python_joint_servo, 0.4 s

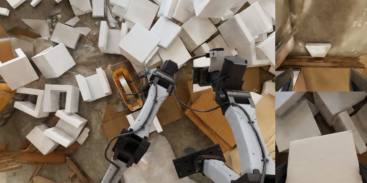R joints -23 89 53 -21 -9 -8, 360 -348 213, 56 -8 -82, -21 -98 -5, 83. L joints -47 162 142 -75 2 -49, 335 -152 59, -8 4 -100, 3 -100 -4, 71. Camera 301 -51 970, 7 -3 -100, -33 -94 0
right.servo_j([-0.408, 1.545, 0.923, -0.361, -0.150, -0.136])
right.gripper.move(0.083)
left.servo_j([-0.825, 2.821, 2.473, -1.309, 0.032, -0.860])
left.gripper.move(0.071)

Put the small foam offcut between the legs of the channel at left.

right.servo_j([-0.408, 1.545, 0.923, -0.361, -0.150, -0.132])
right.gripper.move(0.042)
left.servo_j([-0.818, 2.851, 2.443, -1.278, 0.049, -0.860])
